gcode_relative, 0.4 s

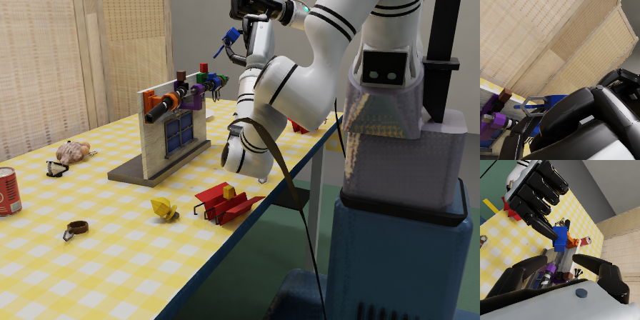R 337 -47 350, 9 85 -53, 65 35 67, 30, tips -7 73 133, -6 126 140, -14 89 85, -32 88 81, -51 93 79. L 334 4 314, 89 -45 8, -38 -64 66, 33, tips 13 68 134, 15 124 141, 20 86 84, 37 87 77, 55 94 72. Camera -49 878 391, 36 -86 -35, -92 -39 0

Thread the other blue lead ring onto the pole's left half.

T1 G91 G1 X3.2 Y16.3 Z-12.1 A0.7 B0.7 C-0.4 S32.6
T2 G91 G1 X0.0 Y0.0 Z0.0 A0.0 B0.0 C0.0 S0.0
